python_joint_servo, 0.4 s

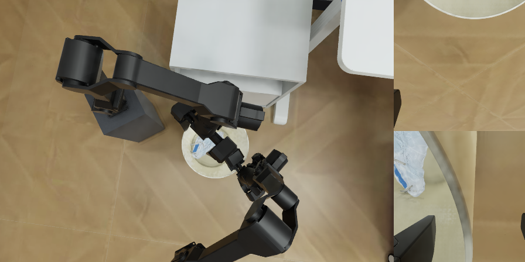R joints 19 138 56 -16 -14 11, 248 -122 -189, -21 18 -96, 10 -97 -20, 50. L joints -38 100 67 -66 22 -52, 170 34 52, -35 -20 -92, 28 -95 10, 86. Camera 155 -6 749, 4 9 -100, 89 -46 -1
right.servo_j([0.323, 2.413, 0.982, -0.282, -0.241, 0.190])
right.gripper.move(0.050)
left.servo_j([-0.666, 1.748, 1.164, -1.148, 0.377, -0.902])
left.gripper.move(0.086)

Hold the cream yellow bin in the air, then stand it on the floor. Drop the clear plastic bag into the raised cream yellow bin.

right.servo_j([0.323, 2.316, 0.968, -0.373, -0.242, 0.193])
left.servo_j([-0.658, 1.693, 1.190, -1.235, 0.375, -0.891])
